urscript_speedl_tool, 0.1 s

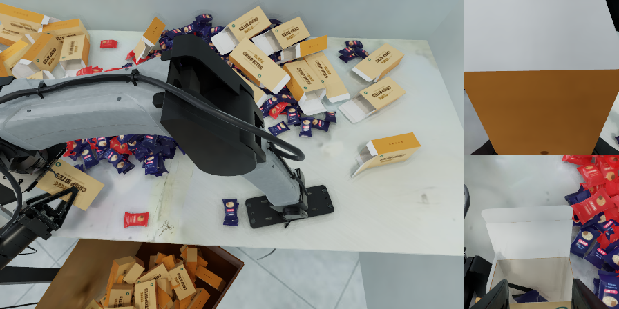R -375 433 194, -47 85 25, 47 0 88, 45. L -355 512 162, 54 17 82, 70 -64 -33, 40. Camera 599, -1 90 44, 100 1 0

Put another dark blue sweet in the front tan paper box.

speedl(in_tool([-0.075, 0.103, -0.016, -0.09, -0.38, 0.51]), a=5) # right
rq_move(138) # right
speedl(in_tool([0.000, 0.000, 0.000, 0.00, 0.00, 0.00]), a=5) # left
rq_move(155) # left
